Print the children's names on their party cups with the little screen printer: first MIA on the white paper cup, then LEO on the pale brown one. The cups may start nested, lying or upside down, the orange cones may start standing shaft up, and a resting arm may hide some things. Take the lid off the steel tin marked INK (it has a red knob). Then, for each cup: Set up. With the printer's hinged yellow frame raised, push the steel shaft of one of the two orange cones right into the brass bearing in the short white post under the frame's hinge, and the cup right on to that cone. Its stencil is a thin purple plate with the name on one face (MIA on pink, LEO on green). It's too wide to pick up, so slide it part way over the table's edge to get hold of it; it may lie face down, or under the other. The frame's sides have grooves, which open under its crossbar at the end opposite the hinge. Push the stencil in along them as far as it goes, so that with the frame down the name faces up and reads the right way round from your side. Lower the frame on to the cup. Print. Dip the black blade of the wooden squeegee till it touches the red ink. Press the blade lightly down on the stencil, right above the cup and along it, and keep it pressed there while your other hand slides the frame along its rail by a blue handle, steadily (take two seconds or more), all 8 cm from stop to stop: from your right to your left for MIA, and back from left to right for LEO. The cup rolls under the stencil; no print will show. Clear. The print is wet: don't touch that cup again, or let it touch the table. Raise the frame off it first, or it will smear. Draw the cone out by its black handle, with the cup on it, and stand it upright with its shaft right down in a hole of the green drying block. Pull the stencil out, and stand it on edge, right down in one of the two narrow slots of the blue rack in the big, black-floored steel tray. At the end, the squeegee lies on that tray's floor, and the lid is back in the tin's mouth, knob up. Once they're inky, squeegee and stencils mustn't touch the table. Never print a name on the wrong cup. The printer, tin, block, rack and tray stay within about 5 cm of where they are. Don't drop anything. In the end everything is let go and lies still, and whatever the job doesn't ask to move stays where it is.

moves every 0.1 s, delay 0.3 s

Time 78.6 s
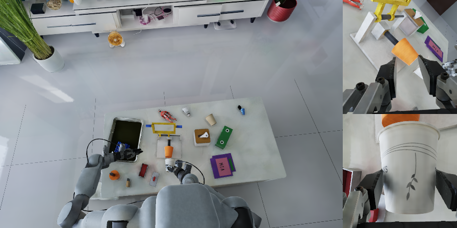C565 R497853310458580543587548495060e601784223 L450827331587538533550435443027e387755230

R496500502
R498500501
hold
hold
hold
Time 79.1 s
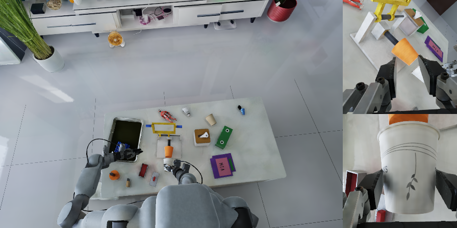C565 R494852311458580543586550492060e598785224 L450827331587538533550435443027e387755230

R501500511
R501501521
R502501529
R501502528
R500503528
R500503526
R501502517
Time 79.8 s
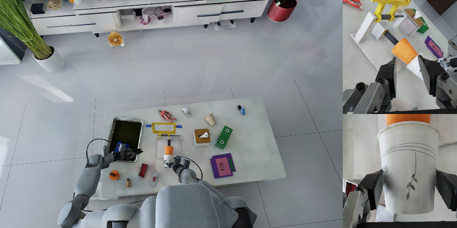C565 R494853318458580543586550492060e597786228 L450827331587538533550435443027e387755230

R501502514
R499502513
R500501515
R500501508
R500501506
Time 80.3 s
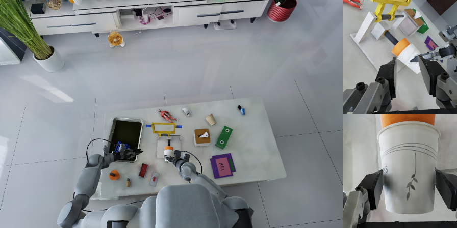C565 R494855329458580543586550492060e594788234 L450827331587538533550435443027e387755230

R499501506
R499500508
R500500507
R500501507e502499511
R500501508e503499512
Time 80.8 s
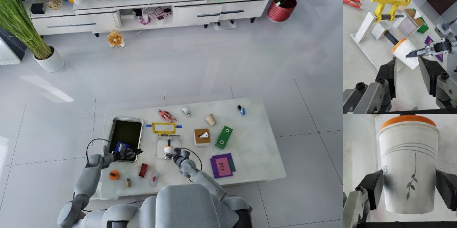C565 R495855332458580543586550492060e593789237 L450827331587538533550435443027e387755230

R501500507
R502499506
R502499504
R502499504
R502499504
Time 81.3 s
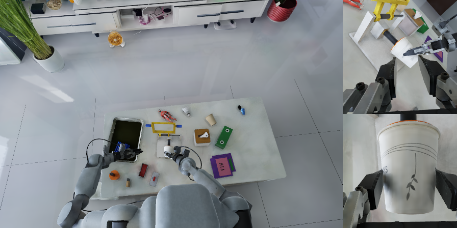C565 R494856334457580542586550492060e593788240 L450827331587538533550435443027e387755230

R502499503
R502499503
R502499502
R501499502
R501499502
R501499502
R501499502
R501499502
R501499502
R501499502
R501500502
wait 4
R501500501500501500518
R501500500500501500518
R499500498499500500514
R496502492
R495502492
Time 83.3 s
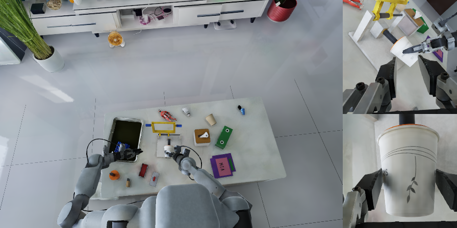C565 R495855336458579544586550492068e593788241 L450827331587538533550435443027e387755230

R495502491
R495502491
R502488484
R509473477
R516470476500495500500
R518475478501492500500
R525492485503487498500
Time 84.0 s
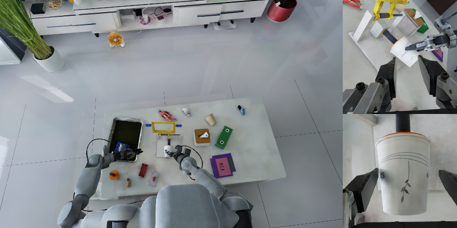C565 R498852335460580544587549491077e596787240 L450827331587538533550435443027e387755230

R526503489504482497500
R532512492505481495496e549466520
R532512492505481496500e546463523
R534514491504481495495
R534514491503481495500
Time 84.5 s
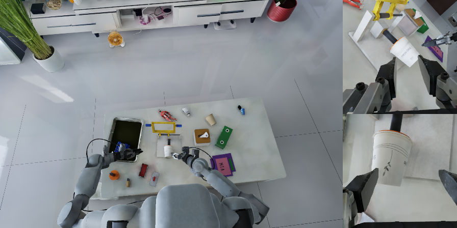C565 R510845330454578541588546512077e613778239 L450827331587538533550435443027e387755230

R534513491503481495500
R535514492503481494500e525465521
R535514492502481493500e521466522
R536512493501481493500
R536511493501482493500
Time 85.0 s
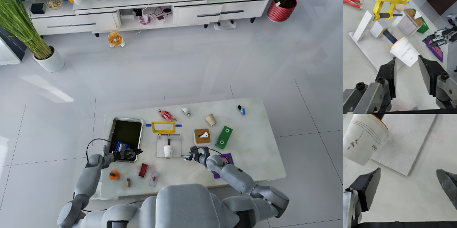C565 R528849329447578532580535548072e632760248 L450827331587538533550435443027e387755230

R536512493501483493500
R535511493500482493500
R535510494499482492500
R536508496499483491500
R535508495499483491500e503484516
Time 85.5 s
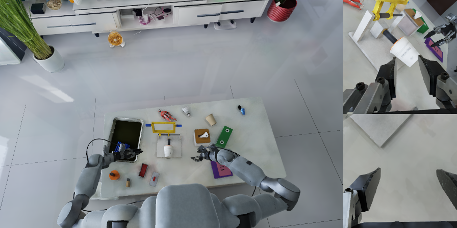C565 R543852328447583519565525572072e638748256 L450827331587538533550435443027e387755230

R534508495499484491495e502485516
R534507496498484491495
R533506495498483490500
R533505497498484490500
R530504495497484490500
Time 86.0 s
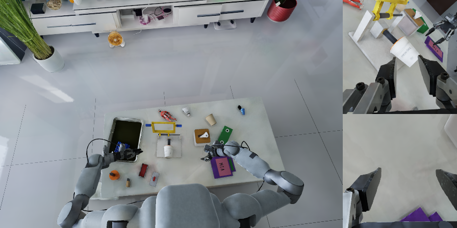C565 R560854328456590505542516590070e640741263 L450827331587538533550435443027e387755230

R530504496497484490500
R528503496498484490500
R530503496498485489500
R526503495497486490495
R521503495497488492495
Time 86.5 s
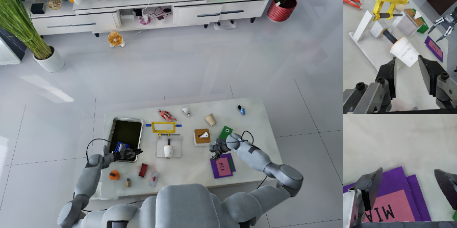C565 R577855328474596492515512598068e639737270 L450827331587538533550435443027e387755230

R517503495498490494500
R509503494498495496500
R507504494498496497500
R508504494498495497500
R509504494498496497500
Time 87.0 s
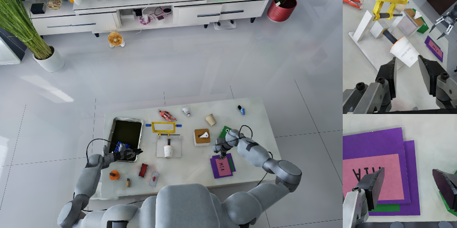C565 R588855328491599487495513599063e638735274 L450827331587538533550435443027e387755230

R507503494498496497500
R506503493498496497500
R506503494498497497500
R506504494498497498500
R503504494498497499500
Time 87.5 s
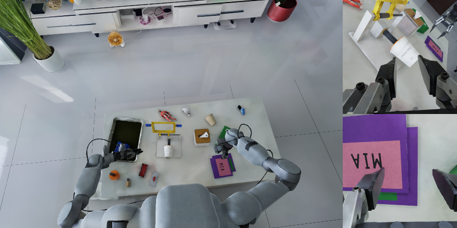C565 R593855328497599485487514598063e637734276 L450827331587538533550435443027e387755230

R501504493
R499503493
R499503493
R499503493
R499503493
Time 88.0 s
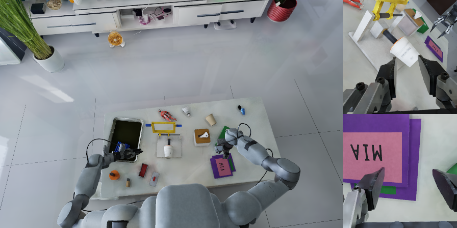C565 R595855328500599484483515597063e637734277 L450827331587538533550435443027e387755230

R499503493
R499502495
R498502496
R498501497
R499501497
R499501498
R499501498
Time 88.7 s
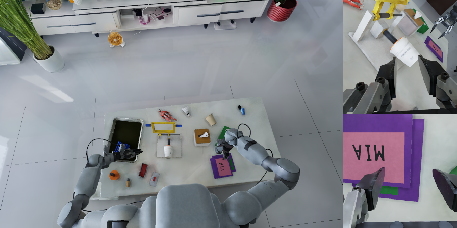C565 R595856327501599484483516597063e637734277 L450827331587538533550435443027e387755230

R499501498
R499501498
R499501498
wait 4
R500510499
R499518498
R501520497500501499500
R502513499
R502510500
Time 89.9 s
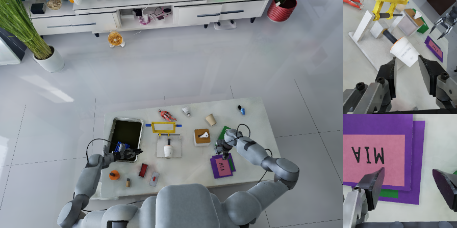C565 R594858327500599483483516597063e636735277 L450827331587538533550435443027e387755230

R502510501
R502509500
R502507500
R502506501
R502506501
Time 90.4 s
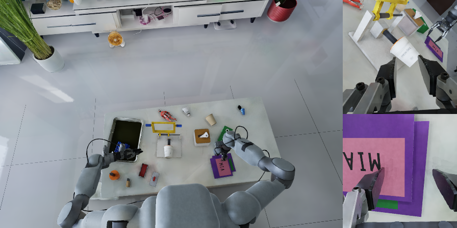C565 R594865326501599483484517597063e634739278 L450827331587538533550435443027e387755230

R502505501
R502504500
R502503501
R502504501
R501503501
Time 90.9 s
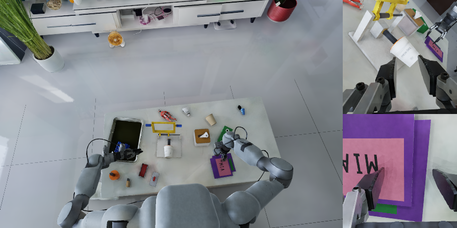C565 R594867326501599483484517597063e633740279 L450827331587538533550435443027e387755230

R501503501
R501503501
R501503501
R501503501
R501503501
R501503501
R501503501
R501503501
R501503501
R501503501
R501503501
R501503501
R501501501
R501499501
R502499497
R503499493
R505499486
R505500481
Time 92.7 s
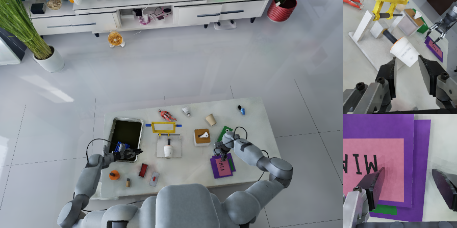C565 R594868326501599483484517597062e633740278 L450827331587538533550435443027e387755230

R505500478
R504500478
R504500479
R503500478
R504500478
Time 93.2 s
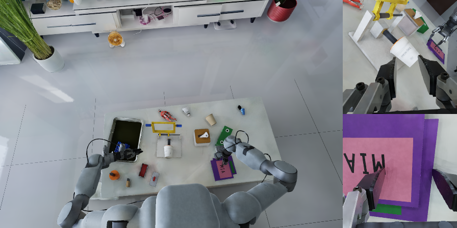C565 R595867318501599484484516597062e637738274 L450827331587538533550435443027e387755230

R504500478
R504499478
R504499478
R504500478
R504500478
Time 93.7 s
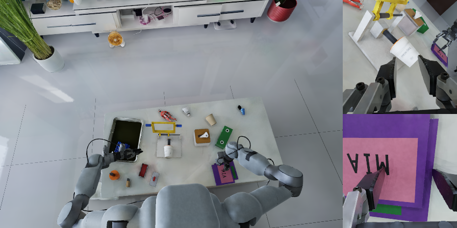C565 R597867308501599484484516597062e640735269 L450827331587538533550435443027e387755230

R504500477
R503500479
R502499486e504498489
R501487496e505494490
R500474504
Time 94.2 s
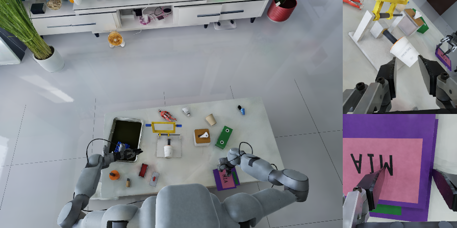C565 R599868298501599484484516597062e643732264 L450827331587538533550435443027e387755230

R500480507
R499492506
R501499502
R501499501
R502499501
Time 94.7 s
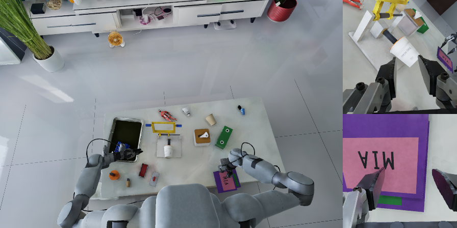C565 R598861297501599483484517597062e644730262 L450827331587538533550435443027e387755230

R501499501
R502499501
R502499501
R502499502
R502499502
R502499502
R502500502
R502500502
R492500504501494495496
R483501507502487490500
R465501508504484491494
R464501508505484492500
R464501505507485496495
R463500505509487500500
R468500500512491505500e501511487
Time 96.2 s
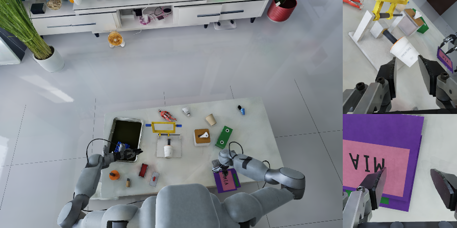C565 R592862300516598489471516594057e641735267 L450827331587538533550435443027e387755230

R469500497514494510500e508506474
R480500487513500512500
R485499487513502513500
R491499482512503512494
R494499479512504512494
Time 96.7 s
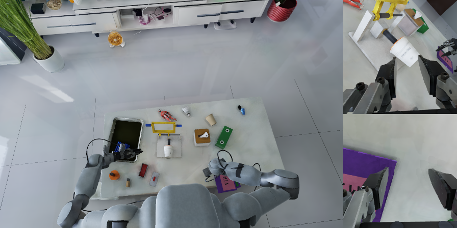C565 R576863302511599513455493589054e639740265 L450827331587538533550435443027e387755230

R498498475513506511494e511488467
R502499472513507510500e509491468
R504499465513508507500
R508499463513509505500
R510499460513510503500
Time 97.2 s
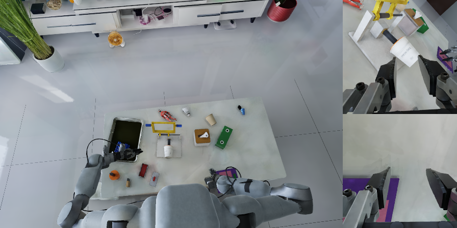C565 R572861295492592539467461586048e645735249 L450827331587538533550435443027e387755230

R514500460514511500500e484511404
R520500458515512498495e476508403
R525501454514513497495
R524504457512512498494
R520503464513510498500
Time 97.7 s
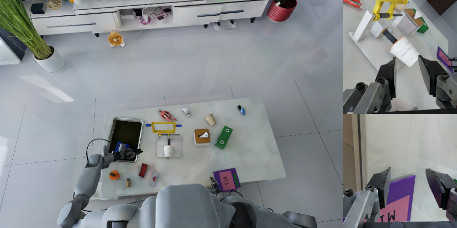C565 R572859282492577563482437575046e642738219 L450827331587538533550435443027e387755230

R514505476507505498500e473500457
R513507478506504500500e472499460
R516503484510506501500
R516508476508505501500
R510507485504503500500
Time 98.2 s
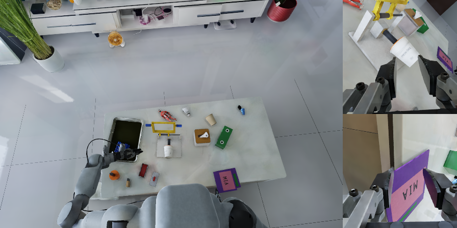C565 R579860266504562578492422562040e628740189 L450827331587538533550435443027e387755230

R510506490503502500494e482502483
R507504492505501502494e480503483
R510506488504502502495
R509506490504501501500
R506504493504501501500
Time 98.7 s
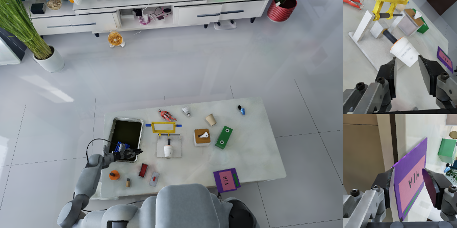C565 R582861259507552585499415553037e618741179 L450827331587538533550435443027e387755230

R506505494503501501500
R505504494503501502500
R505504495503501501500
R504503497
R502502499
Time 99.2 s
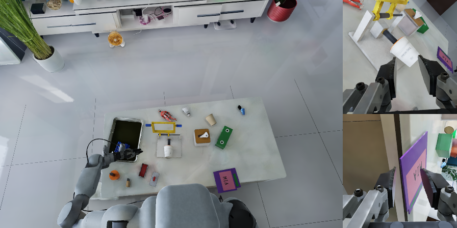C565 R585863255507546589503411546034e612743176 L450827331587538533550435443027e387755230

hold
hold
R502504510
R504509521500501501500
R504511526
R504511525
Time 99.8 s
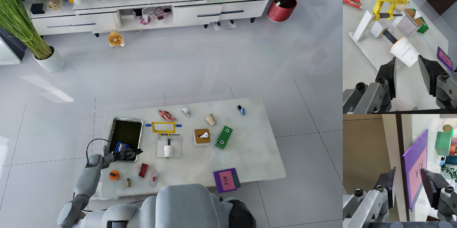C565 R586865255507545589503411545034e611746176 L450827331587538533550435443027e387755230

R504511522
R504510522
R503504514501500500467
R502498507501500500467
R501489503500500499477
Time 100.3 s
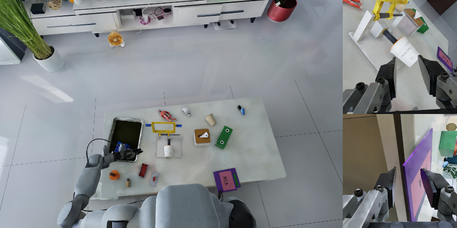C565 R587870265508545589505411545034e611750179 L450827331587538533550435443027e387755230

R500483503499500499486
R499478504499500500487
R499478505499500501489
R500478505499500501491
R500479505499500500493
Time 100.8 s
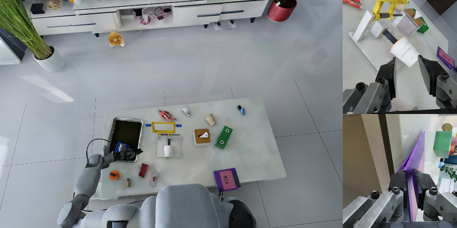C565 R587865270508544589504410544011e613749180 L450827331587538533550435443027e387755230

R500479504499500500494e504484494
R499479504e502483492
R499487501
R499495501
R500498501
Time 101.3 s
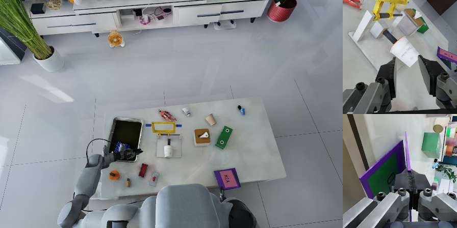C565 R587854273507545589504411545004e618741179 L450827331587538533550435443027e387755230

R500498501
R500498501
R500499502
R500499502
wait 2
R499483501
R500467501
R493464506500499504498
R487468512498498507498e511475500
R481476520497496509498e512482505
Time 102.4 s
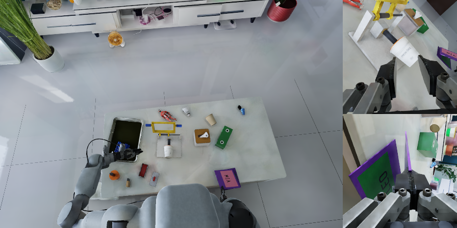C565 R587846273507545589503411545003e620735178 L450827331587538533550435443027e387755230

R477482524497495511498
R476486526497494512498
R475486526497494512498
R476486527497494512498
R475485527496494512498
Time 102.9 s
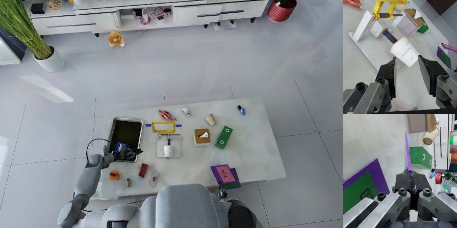C565 R578836281493550586514415551003e627727182 L450827331587538533550435443027e387755230

R476485526496494512498
R475483527497494512498
R476484526497494512498
R476484527497494512498
R477484527497494512498
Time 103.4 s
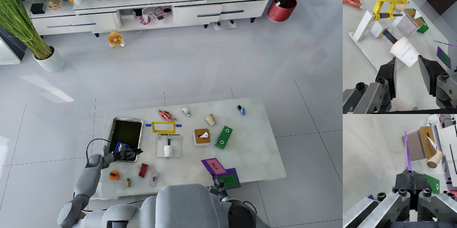C565 R568831292475553581525423558003e635725191 L450827331587538533550435443027e387755230

R477483527497494512498
R478482527497494511498
R478482527497494511498e504511516
R478482527496494511498e503512517
R481482528496494511498
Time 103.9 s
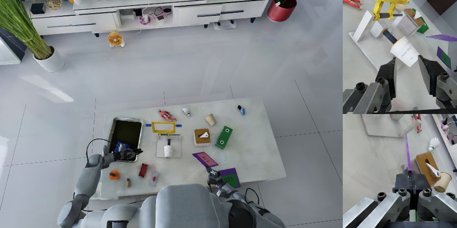C565 R556824304456551573534434567003e640727201 L450827331587538533550435443027e387755230

R482482528497493511498
R483483528497493510498
R484483527496493510498
R484481527495493510498
R485481528495493509498
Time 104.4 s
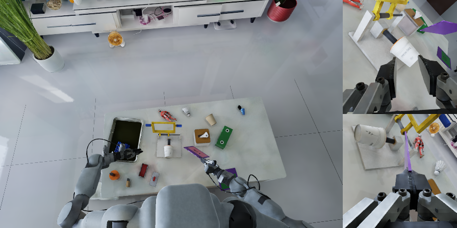C565 R546815317438546563538447576003e642733211 L450827331587538533550435443027e387755230

R484480528496493509498
R485479528496492509498
R486478528495492510498
R487477529495492509498
R487478529495493509498
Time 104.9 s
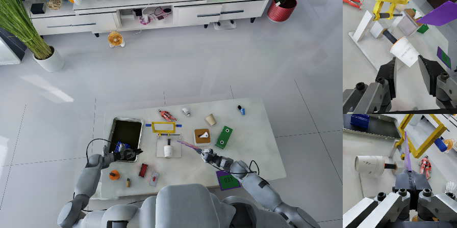C565 R537805329422539549535462586003e642742224 L450827331587538533550435443027e387755230

R487477528494492508498e483529531
R487477528494492508498
R488475530494492508498
R488476528493492508498
R487476528493492507498
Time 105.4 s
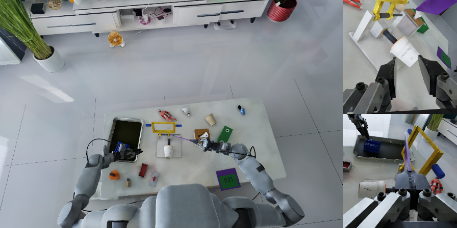C565 R530794340410531532525477594003e636754239 L450827331587538533550435443027e387755230

R487476527493492507498
R487475528493493507498
R486476528492493506498
R485477527492493506498
R484477527492493505498
